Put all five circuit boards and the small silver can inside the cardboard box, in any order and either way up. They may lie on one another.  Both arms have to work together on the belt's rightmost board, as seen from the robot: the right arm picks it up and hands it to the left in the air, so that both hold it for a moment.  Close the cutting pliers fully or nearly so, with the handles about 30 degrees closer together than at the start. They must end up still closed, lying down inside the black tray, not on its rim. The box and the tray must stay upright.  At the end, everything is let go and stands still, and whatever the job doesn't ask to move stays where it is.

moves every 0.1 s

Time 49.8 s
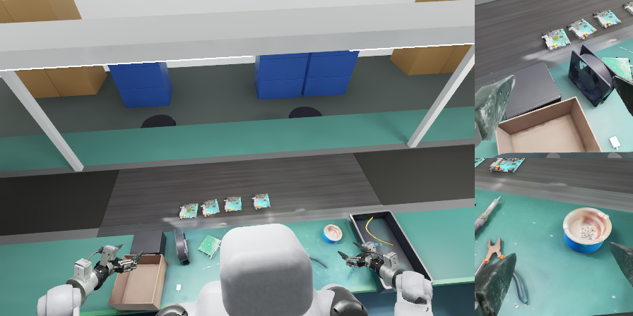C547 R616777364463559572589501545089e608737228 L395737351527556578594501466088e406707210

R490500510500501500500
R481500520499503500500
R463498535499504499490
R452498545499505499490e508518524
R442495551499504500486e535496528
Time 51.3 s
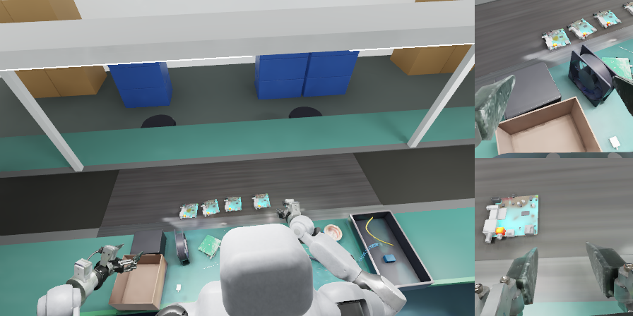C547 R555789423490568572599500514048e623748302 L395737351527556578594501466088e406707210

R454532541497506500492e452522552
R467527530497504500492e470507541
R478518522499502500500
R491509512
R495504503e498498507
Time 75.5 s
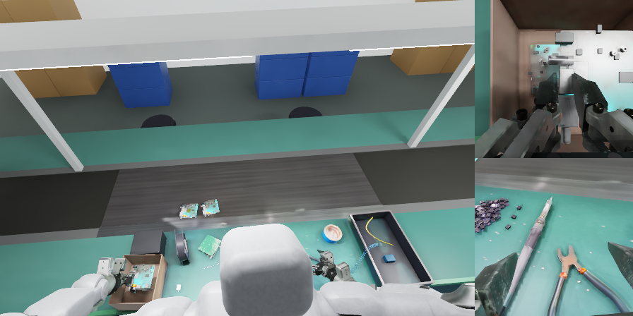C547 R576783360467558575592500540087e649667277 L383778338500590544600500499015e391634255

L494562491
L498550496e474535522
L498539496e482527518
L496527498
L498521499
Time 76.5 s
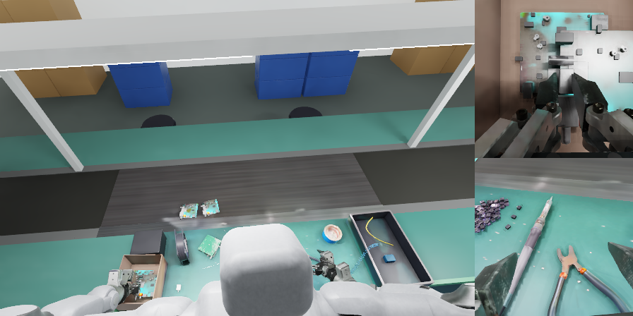C547 R576783360467558575592500540087e649667277 L383803335500590543600500500015e378653264

hold
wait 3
L500500500500500501516
L500499500500500500516
L501498500500500500514
L500498501500500500505
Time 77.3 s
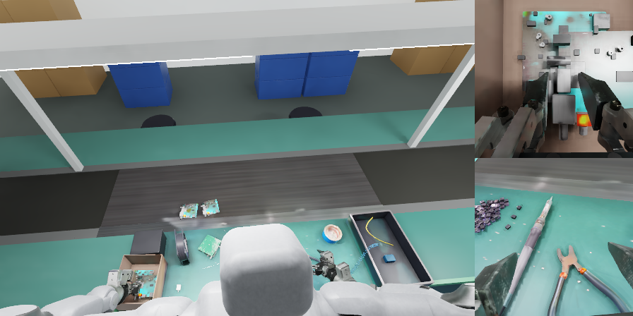C547 R576783360467558575592500540087e649667277 L382803335500590543600500500029e379652264

L503486505
L506474509500499500500
L513456519501498500500
L519446524501498500500
L524443535501498500500
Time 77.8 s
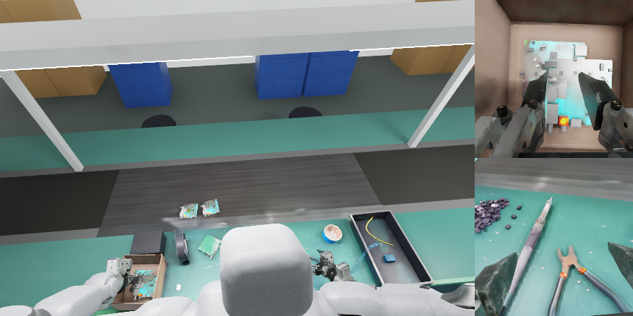C547 R576783360467558575592500540087e649667277 L385788340498591542600500504029e384642260

L528446540501498500500e513481494
L534453548502498500505e502496502
L536461551501498501505
L542473556501499500505
L542479559502499500500
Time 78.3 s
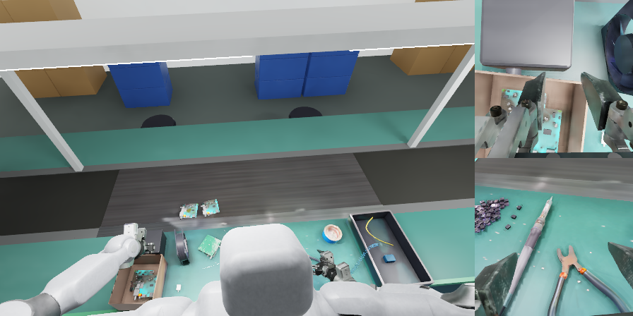C547 R576783360467558575592500540087e649667277 L401767365495591541599501511034e382645265

L542489560e477541551
L541494561502499500500e493515571
L541505560500498500500
L545511562500497500500e526481597
L544519561500498501500e536486595
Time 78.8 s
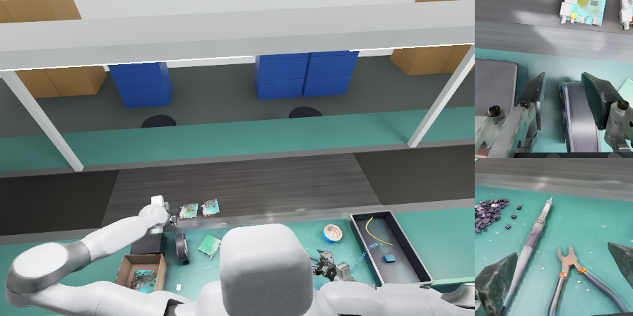C547 R576783360467558575592500540087e649667277 L420767395493590542599500516035e382651300

L540524556499498501500
L535530552499497500500
L533532552500497500500
L531538548500497500500e530535556
L530541547500497501500e528544550
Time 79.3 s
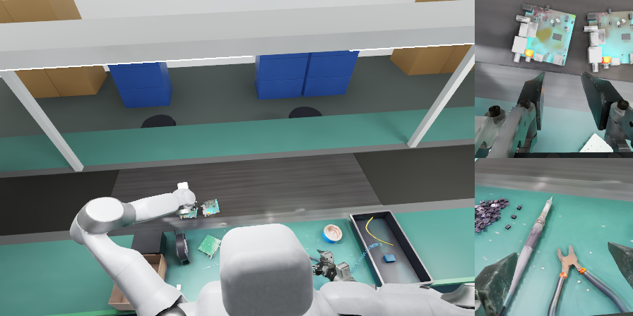C547 R576783360467558575592500540087e649667277 L437783421491591541598501520035e400657335

L527544542500496500500
L526543539501497500500
L516532529
L511522520500498500500e508534513
L503509512e498524503
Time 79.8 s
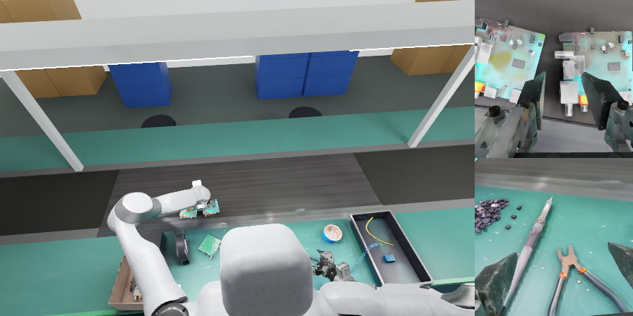C547 R576783360467558575592500540087e649667277 L447799435489590541597501523035e410673350

L502504504
hold
hold
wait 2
L500509503
L501518506
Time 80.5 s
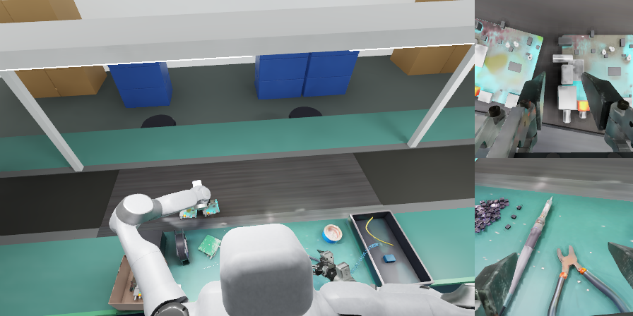C547 R576783360467558575592500540087e649667277 L447802437489590541597501524035e410677350

L502521505
L500518505e499523501
L499516505e496523499
L500515502
L500508502500499499465
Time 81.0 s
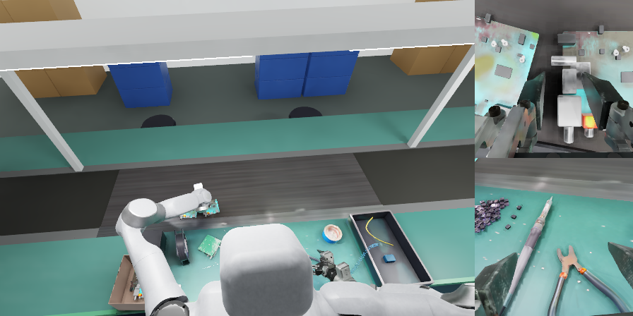C547 R576783360467558575592500540087e649667277 L446810439488590541597501524035e411686351

L502502501500500499465
L502499501500500499475
L502500501500500500487
L502499501500500500486
L502499500500500500486
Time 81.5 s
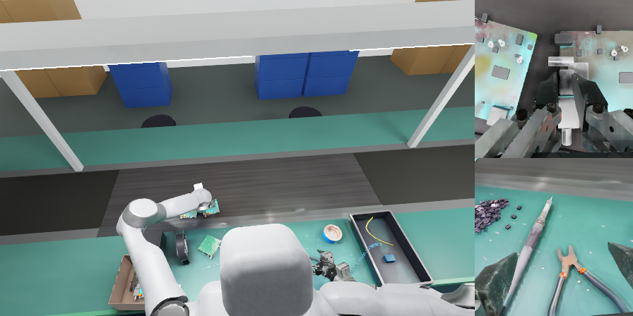C547 R576783360467558575592500540087e649667277 L447810439489591541597501525015e411686351

L501488500
L500476500
L500467502
L501465502e487489491
L502478501e490497493
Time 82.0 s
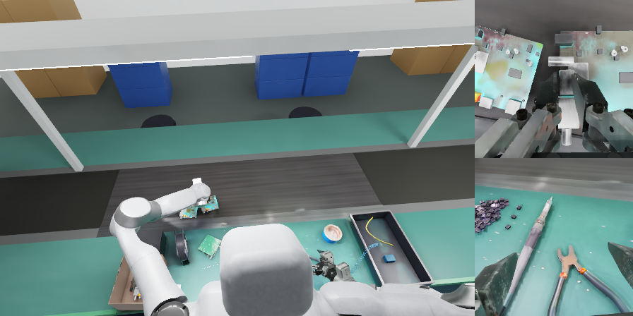C547 R576783360467558575592500540087e649667277 L446799439488591541597501525015e408681349

L503492501
hold
hold
hold
L496487494500507500490
L493473489500514500490
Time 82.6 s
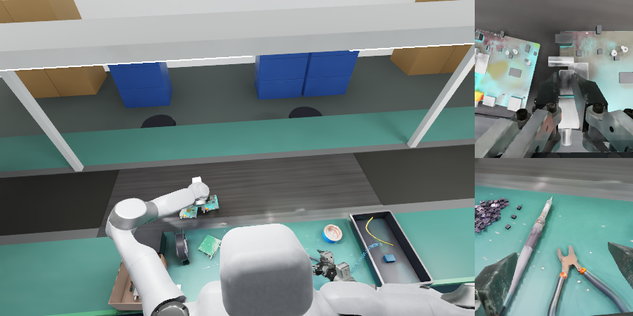C547 R576783360467558575592500540087e649667277 L446795437492591541598501518015e404679345

L484457480500521500490
L481451470500528499490
L473455460500530499490
L470462453500529500490
L468473446500527500490e465479437
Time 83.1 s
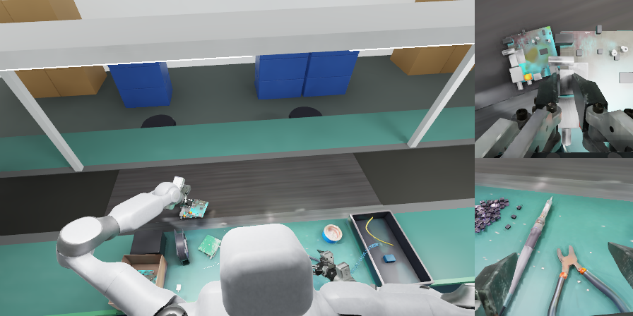C547 R576783360467558575592500540087e649667277 L434774420513590541595501468015e384667319

L467479445500526499490e472482437
L464489442499523500490
L462494443499521499490
L464498442499521499490
L463498444500521499490e486518440
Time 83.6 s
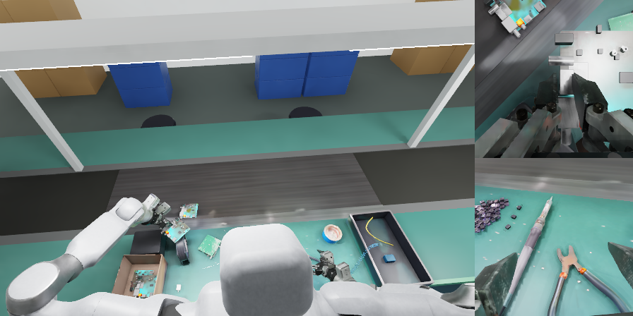C547 R576783360467558575592500540087e649667277 L416770390528591531572501430015e373671287

L465498445500521499490e489533440
L463498445500521499490
L465498447500520498490
L465496447501521497490e513593454
L457498443501522498490e513545460
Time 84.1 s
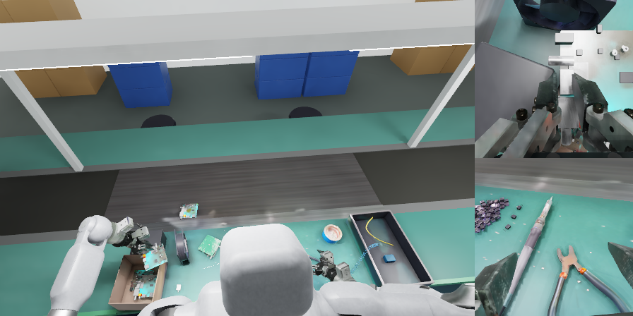C547 R576783360467558575592500540087e649667277 L402770364538591517542500409015e373704262

L455504445501520500490
L466520455500519500490
L473536462498519500490e498479492
L484548476498516500490e495477508
L491553488499512500490
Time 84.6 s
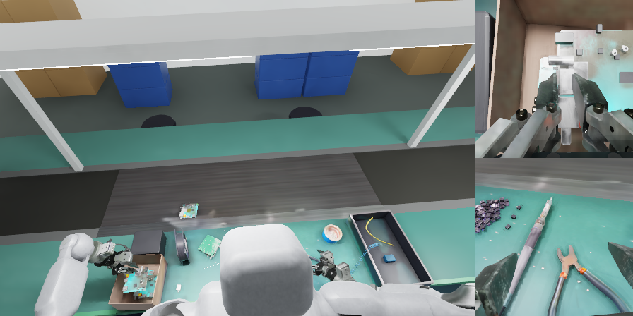C547 R576783360467558575592500540087e649667277 L387782345542591505508502400015e374698254

L497546491498508500490
L498536493497504500490
L499525497
L499521496
L499512496
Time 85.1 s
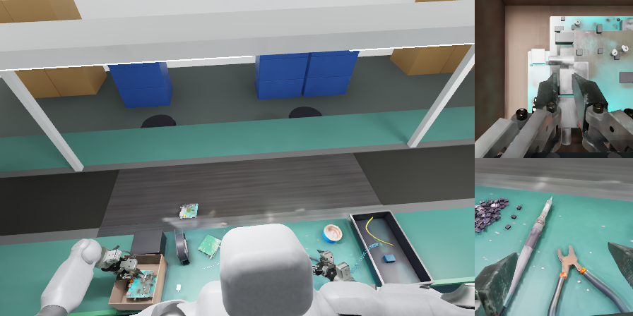C547 R576783360467558575592500540087e649667277 L386799343543590500500501400015e371691263

L499504497
hold
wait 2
L500500499500500500516
L500499499500500500516
L500499499500500500514
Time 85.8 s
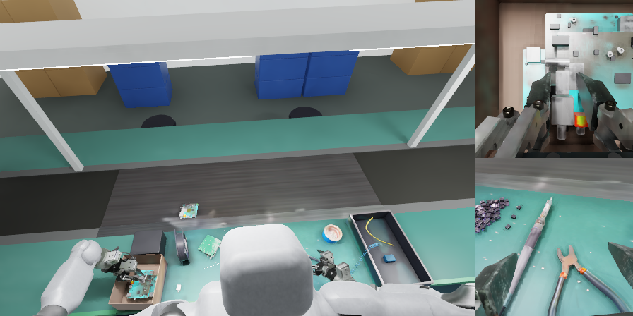C547 R576783360467558575592500540087e649667277 L386800342543590500500500400027e371691263

L500497501500500500505
L500484501
L500472501
L502453506502495500500
L503440509502491500500
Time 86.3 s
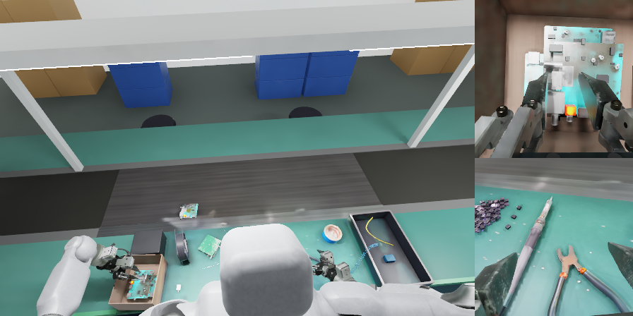C547 R576783360467558575592500540087e649667277 L386786341543590500505498400029e373694258

L509442526503487500500e502502492
L513451539502485500500e497489509
L518473549500484501500
L522488560501483501500
L524497563500483501505
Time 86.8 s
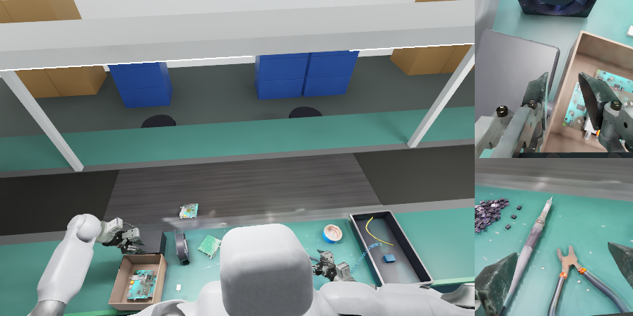C547 R576783360467558575592500540087e649667277 L394769367540590515534501406030e371689267

L522501561499482500505
L520504560499480501505
L520504560499479501500
L521507560499479501500
L520509561499478501500
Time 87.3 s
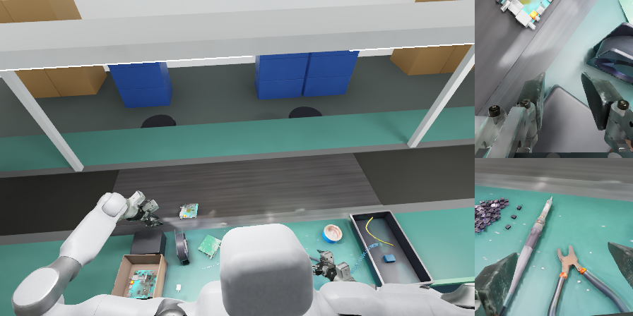C547 R576783360467558575592500540087e649667277 L405770399532590529567500426035e372678292

L520517560499475501500
L520524559500473501500
L518536551499470500500
L516543546499467500500
L511549533499469501500e523515544
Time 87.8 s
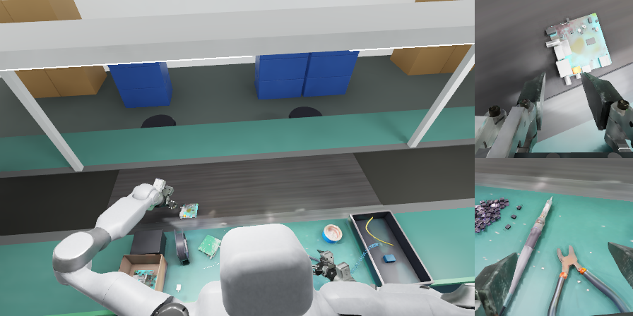C547 R576783360467558575592500540087e649667277 L414785428512590542596500472035e380681317

L509549525499472501500
L503541513499480501500
L502530508499487500500
L499513505500494500500e508499511
L499503502e505494506
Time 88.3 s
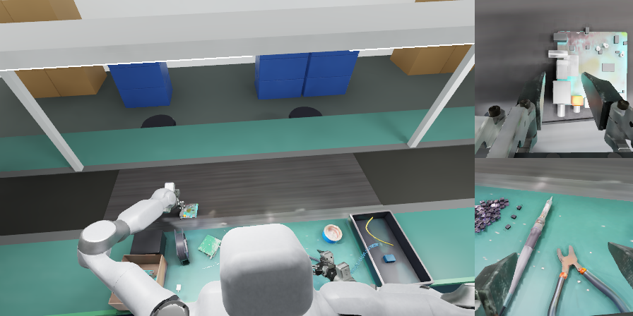C547 R576783360467558575592500540087e649667277 L416800434501591542600500498035e387686329

L496499500
hold
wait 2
L500509504
L502519508
L502523507
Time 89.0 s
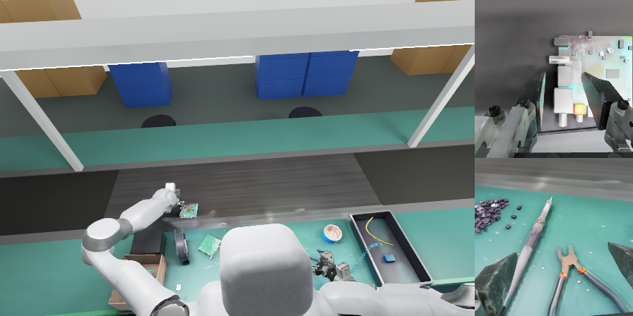C547 R576783360467558575592500540087e649667277 L417804436501590543600500498035e389687332

L500521505e512502514
L498517504e511498512
L498515503
L498508502500501500465
L499504500500501500465
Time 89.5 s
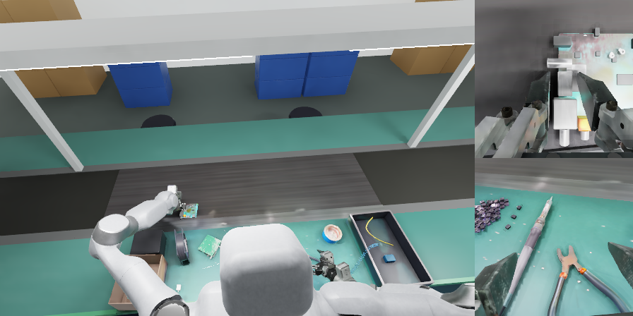C547 R576783360467558575592500540087e649667277 L417810438501590543600500497020e393688336

L499501499500500500475
L499501499500500500487
L499501499500500500486
L499501499500500501487
L499489499
L500477499
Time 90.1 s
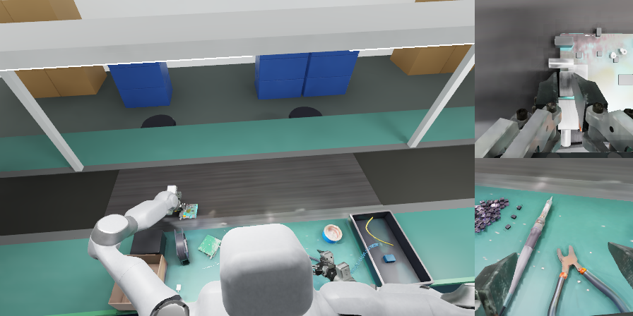C547 R576783360467558575592500540087e649667277 L416808437500591542600501497015e393687336

L501467502
L503464503e498474496
L503477503e501481499
L501490503
L502500499
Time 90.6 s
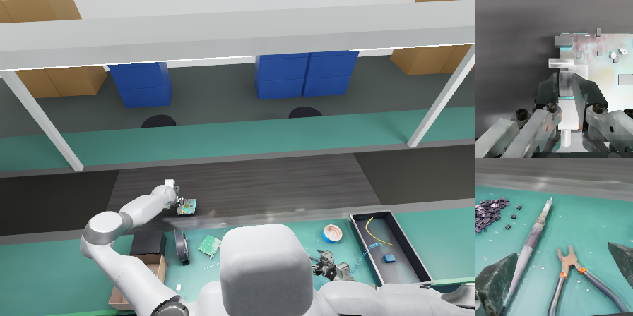C547 R576783360467558575592500540087e649667277 L416798437500590543600501498015e391680334

L503500500
L502499500
L502499501
hold
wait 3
L498484494
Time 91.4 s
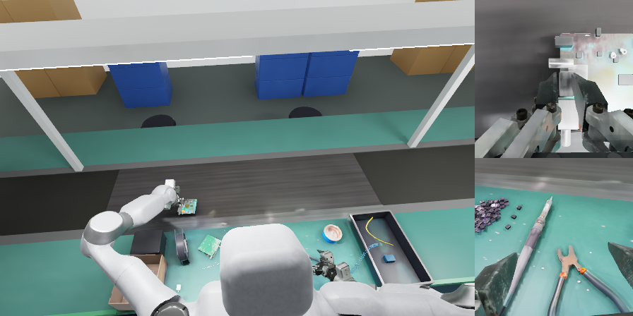C547 R576783360467558575592500540087e649667277 L416797437501591542600501497015e391679332

L495468488
L490452479500499499490
L490446470e479466461
L486448460e477468452
L484454452
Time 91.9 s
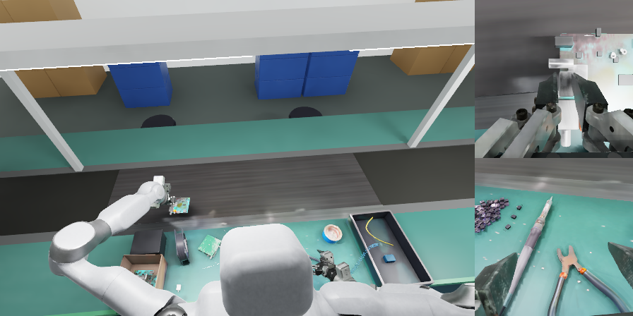C547 R576783360467558575592500540087e649667277 L412776425501591542600500498015e383667318

L481467443
L483474441501500500490
L482485438e485491433
L482491437
L478496433
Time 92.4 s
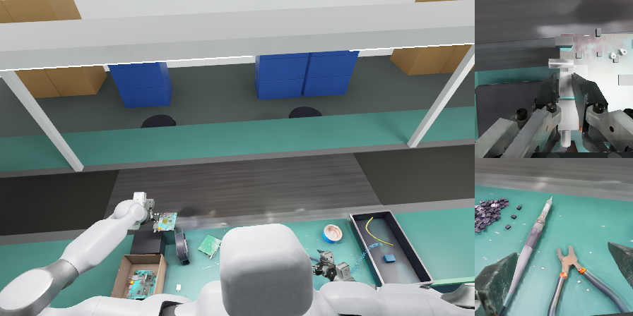C547 R576783360467558575592500540087e649667277 L400764393500590543600501499015e375661282

L478499431e509469435
L477500427500499499490e526437445
L471501420e541420451
L467502415e547426456
L469504419498498500490
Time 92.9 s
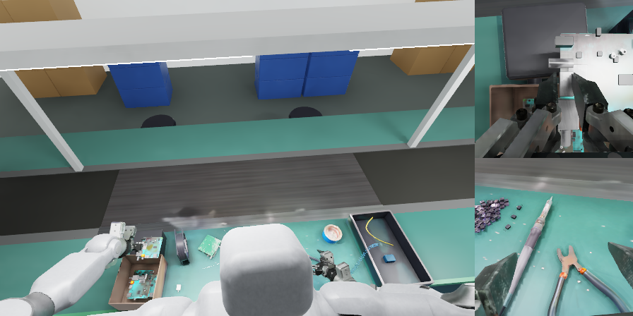C547 R576783360467558575592500540087e649667277 L389764360500590544600501498015e388637260

L475507429
L476510433
L481525445
L486540456499497499490
L494551474
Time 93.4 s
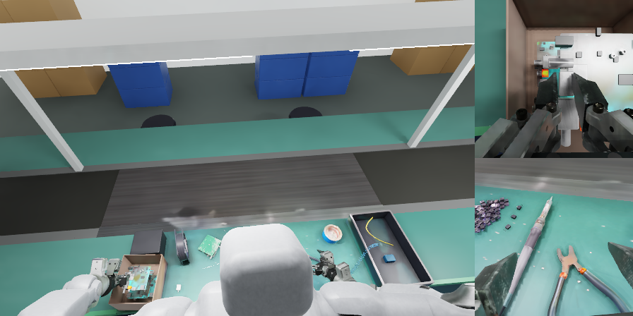C547 R576783360467558575592500540087e649667277 L381775334500590544600500500015e395631254

L496556486e469530523
L499546495e473528522
L498536495
L497525498
L499520498
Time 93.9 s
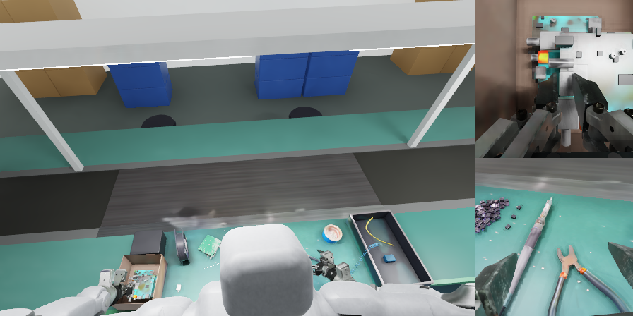C547 R576783360467558575592500540087e649667277 L381794332500590543600499500015e384643260

L498511499
L499505499
L498501499
hold
hold
L499500499500500501516
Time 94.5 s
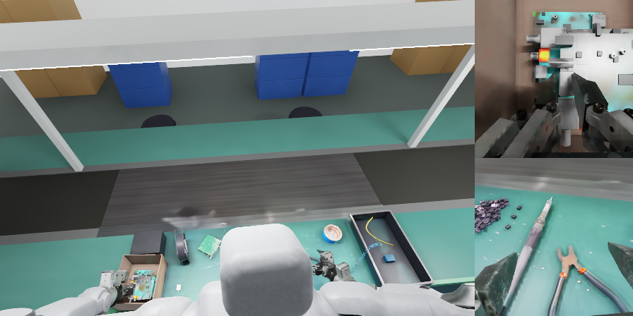C547 R576783360467558575592500540087e649667277 L380795332500590543600500501015e383645261

L500499499500500501516
L501499499499500500514
L500498500499500500505
L505486503499502500500
L510475505498504500500
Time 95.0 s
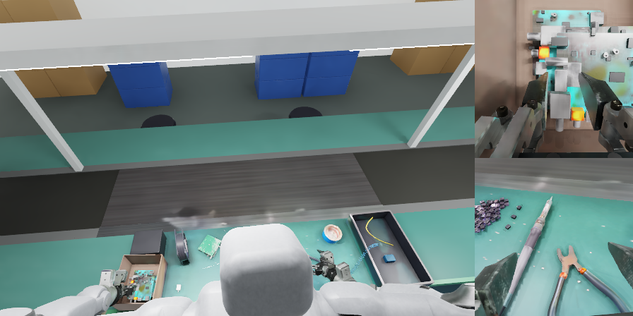C547 R576783360467558575592500540087e649667277 L381792331500591541600500499029e385642261

L523461512495506499506
L535453516493508499506
L548455524494510500509
L557464526494511500506e510485510
L564474528494510500507e501493523
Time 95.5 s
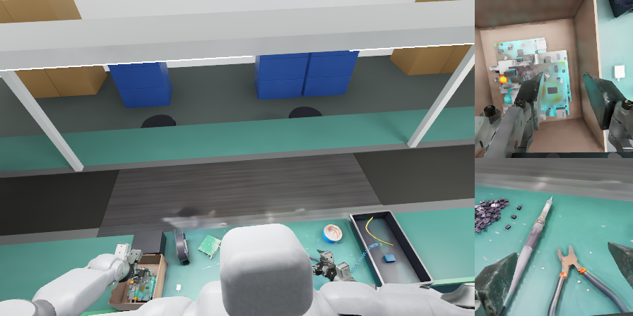C547 R576783360467558575592500540087e649667277 L400773340506596528599498487039e391632262

L564483526494510501500
L568491526494510500506
L568495527494509500500e494505560
L568498528495509500506e511491578
L566501526494510502500
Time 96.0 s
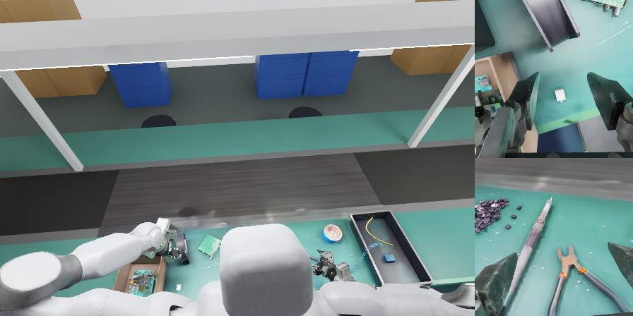C547 R576783360467558575592500540087e649667277 L432770354508598516597496474047e391633288

L566505525493510502506
L565507526493510502505e557483586
L553523522493510502505e561493582
L541537519493510502500
L523551509492508502500
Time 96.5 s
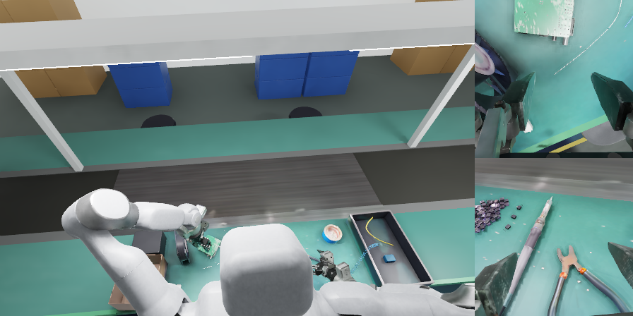C547 R576783360467558575592500540087e649667277 L458781365507600501591495459053e412632327

L512557505494507502500e533534555
L503547500495505502500e528526539
L499533499496503502500
L498516501
L500505500
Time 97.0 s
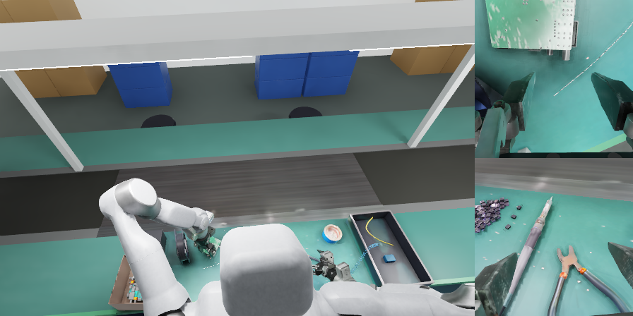C547 R576783360467558575592500540087e649667277 L459797365504600495589494454054e421644344

hold
hold
L501511501501502499500
L503522501501503499500
L502526498
L501524500
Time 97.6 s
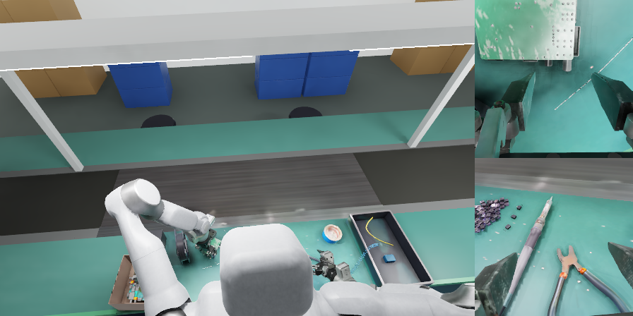C547 R576783360467558575592500540087e649667277 L460805366505600495587493452054e421649347

L502516505
L504510507
L504504506500500500460
L502501502500500500460
L501500501500500500460
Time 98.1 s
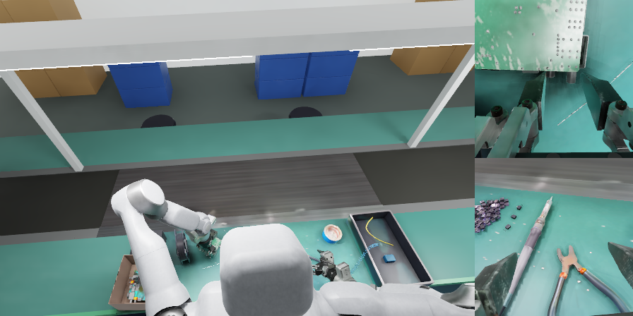C547 R576783360467558575592500540087e649667277 L461809367505600495587493452033e423653350

L501500500500500500468
L501500500500500500468
L501500500500500500468
L501488500
L501476500
L501468502
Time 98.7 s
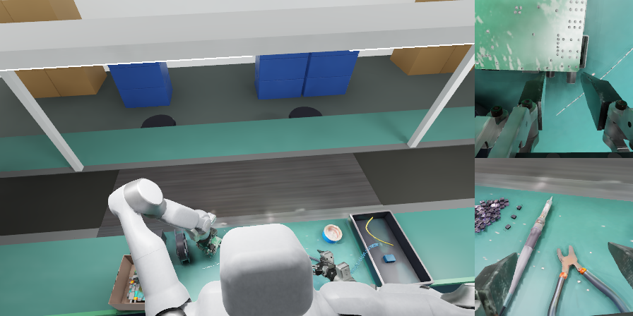C547 R576783360467558575592500540087e649667277 L461803367504600495588494452033e423649348

L501467501
L501479500
L501492500e504491496
Le505496500
hold
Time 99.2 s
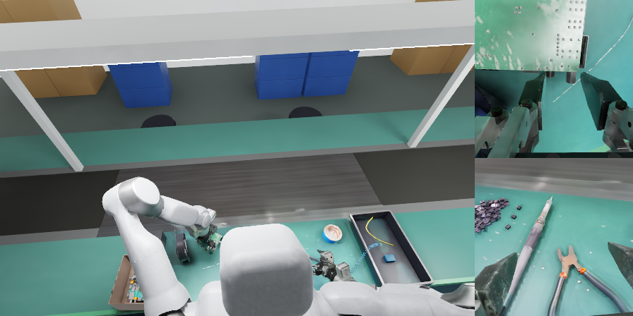C547 R576783360467558575592500540087e649667277 L461796368505600495587493452033e423641343

hold
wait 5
L500483500501498500490
L500467500501496500490
L494450499502493500490
L489442496503491501490
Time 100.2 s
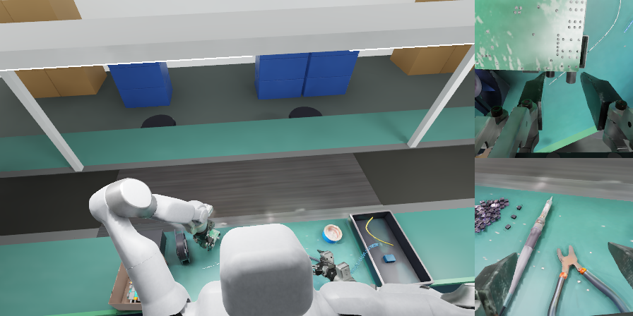C547 R576783360467558575592500540087e649667277 L460782366505600497591494459033e420632334

L473451487503491501490e494457448
L460465478503491501490e490464446
L446483468502491501490
L444494465502491501490
L443500462501491501490e480490455
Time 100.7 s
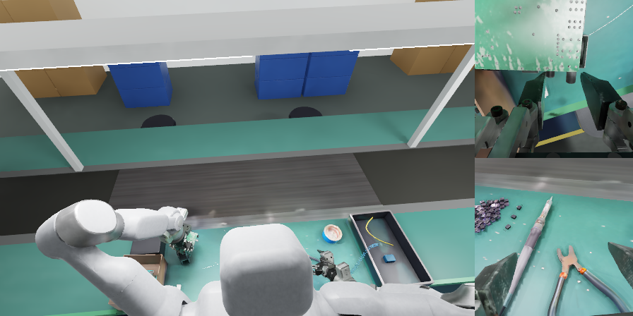C547 R576783360467558575592500540087e649667277 L441770355504600502596497472033e412620310

L442500463501492501490e489489456
L440500463501491501490
L441500464501491500490
L442500464501491500490e500492466
L441500465502491501490e508490475
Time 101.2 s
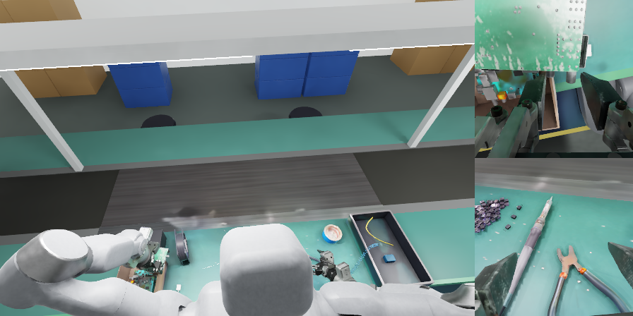C547 R576783360467558575592500540087e649667277 L410770335503600505599498486033e407617288

L442511467501491502490
L448522470501490501490
L465537478501492501490
L477547486500493501490
L491543492499496500490
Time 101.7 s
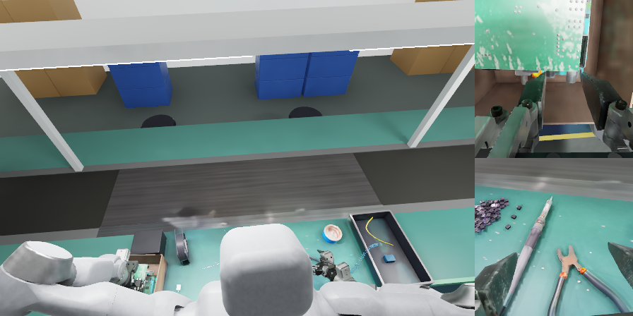C547 R576783360467558575592500540087e649667277 L392783324500600508600500498033e398623286

L495533496
L498523501
L499519501
L498510501
L499503501
